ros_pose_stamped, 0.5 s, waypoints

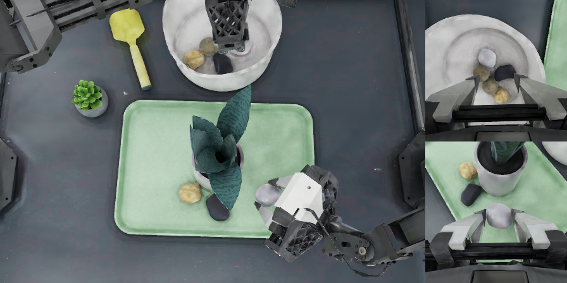R -40 -101 78, 46 57 -68, 82 -56 9, 39. L 265 -47 105, 0 -22 -97, -100 -1 0, 54. Camera -152 1 791, 28 -1 -96, -1 -100 1
right_pose: {position: {x: -0.0395, y: -0.1006, z: 0.0775}, orientation: {x: -0.802, y: -0.445, z: -0.369, w: 0.150}}
right_gripper: {position: 0.0392}
left_pose: {position: {x: 0.2653, y: -0.0471, z: 0.1047}, orientation: {x: 0.706, y: -0.699, z: 0.079, w: 0.081}}
left_gripper: {position: 0.0543}

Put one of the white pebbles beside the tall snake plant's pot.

right_pose: {position: {x: -0.0494, y: -0.0986, z: 0.0659}, orientation: {x: -0.795, y: -0.435, z: -0.394, w: 0.157}}
right_gripper: {position: 0.0196}
left_pose: {position: {x: 0.2834, y: -0.0579, z: 0.1110}, orientation: {x: 0.699, y: -0.706, z: 0.083, w: 0.080}}
left_gripper: {position: 0.0547}
